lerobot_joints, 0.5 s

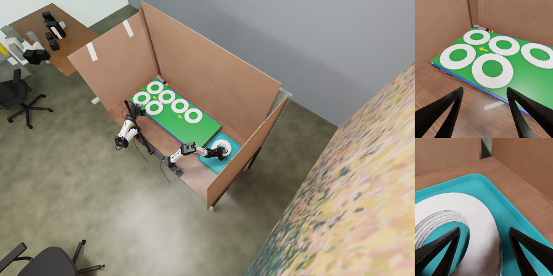R joints -39 127 72 15 -9 -6, 452 -581 46, 70 -39 -60, -48 -88 0, 80. L joints 27 28 30 -36 0 0, 208 354 208, 75 37 -55, 44 -90 0, 72. Camera -278 -984 2001, 34 30 -89, 66 -75 0
{"right_j1.pos": -38.7, "right_j2.pos": 126.8, "right_j3.pos": 72.1, "right_j4.pos": 15.3, "right_j5.pos": -9.3, "right_j6.pos": -6.4, "right_grip.pos": 86, "left_j1.pos": 27.3, "left_j2.pos": 28.1, "left_j3.pos": 30.1, "left_j4.pos": -35.8, "left_j5.pos": 0.1, "left_j6.pos": -0.1, "left_grip.pos": 77}

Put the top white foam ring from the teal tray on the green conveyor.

{"right_j1.pos": -38.9, "right_j2.pos": 127.1, "right_j3.pos": 71.7, "right_j4.pos": 15.4, "right_j5.pos": -10.5, "right_j6.pos": -6.5, "right_grip.pos": 86, "left_j1.pos": 27.8, "left_j2.pos": 27.5, "left_j3.pos": 30.4, "left_j4.pos": -35.6, "left_j5.pos": 0.4, "left_j6.pos": 0.2, "left_grip.pos": 77}
